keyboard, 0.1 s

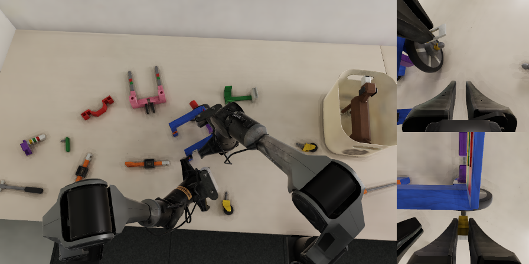R 79 796 268, 6 100 2, 87 -6 50, 11. L 27 838 202, 47 64 60, 38 47 -80, 12. Camera 878, 0 93 37, 100 0 0

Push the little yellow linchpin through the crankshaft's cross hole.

R> x11
